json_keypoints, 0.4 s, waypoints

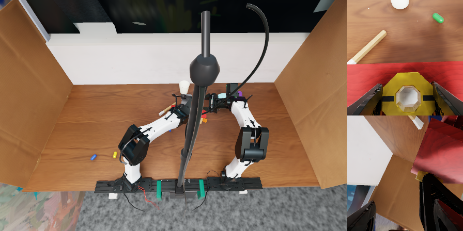R 393 -130 230, 34 82 -45, -89 13 -43, 52. L 382 -44 190, 72 -9 -68, -13 -99 -1, 40. Camera -184 42 995, 55 -2 -84, -2 -100 1
{"right": {"points": [352.2, -229.4, 284.2, 425.1, -135.2, 245.5, 361.0, -125.7, 214.5]}, "left": {"points": [295.1, -32.6, 272.5, 378.0, -73.3, 190.2, 385.8, -14.0, 190.5]}}

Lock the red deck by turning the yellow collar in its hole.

{"right": {"points": [352.2, -229.4, 284.1, 424.9, -135.1, 245.3, 361.2, -125.8, 214.5]}, "left": {"points": [300.4, -32.5, 276.6, 376.3, -78.9, 188.4, 385.9, -7.8, 188.5]}}
